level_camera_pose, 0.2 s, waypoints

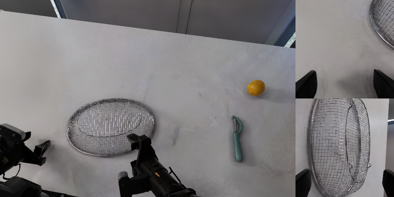R -41 620 189, -50 54 68, -8 -81 58, 86. L -364 703 251, 26 66 70, 92 6 -39, 70. Camera 732, 0 86 50, 100 0 0
R490655297450554568492419558086 L409676313526566570592506461070

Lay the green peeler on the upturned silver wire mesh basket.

R503651297451554568514428568079 L403669316516564575587527459070
